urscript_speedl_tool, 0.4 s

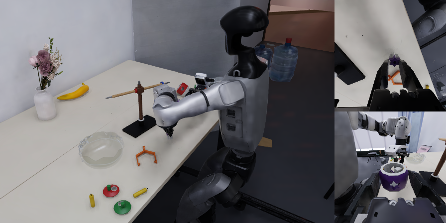R 106 587 1028, -48 0 -88, -88 6 48, 60. L 10 653 906, 13 99 1, 44 -5 -89, 21. Camera 718, 0 52 85, 100 0 0

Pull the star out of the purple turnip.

speedl(in_tool([0.000, 0.000, 0.000, 0.00, 0.00, 0.00]), a=5) # right
rq_move(121) # right
speedl(in_tool([-0.004, 0.004, 0.036, 0.00, -0.07, 0.02]), a=5) # left
rq_move(230) # left
